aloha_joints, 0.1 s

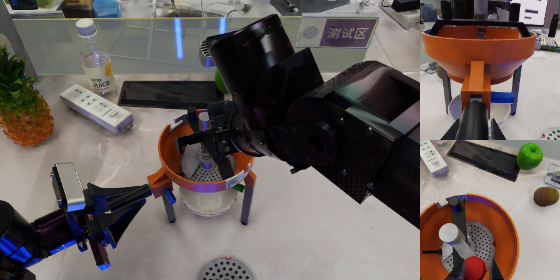R joints 38 95 93 -42 17 13, 393 -59 263, 70 20 -68, 30 -95 3, 17. L joints -12 114 31 87 50 -1, 363 87 126, 47 -88 4, -88 -47 -1, 20. Camera 71 -26 604, 65 -1 -76, -1 -100 0
[-0.207, 1.983, 0.548, 1.522, 0.880, -0.025, 0.23, 0.666, 1.651, 1.631, -0.741, 0.293, 0.233, 0.20]

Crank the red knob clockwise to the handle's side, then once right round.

[-0.209, 1.984, 0.551, 1.518, 0.882, -0.022, 0.00, 0.715, 1.664, 1.631, -0.764, 0.286, 0.280, 0.00]
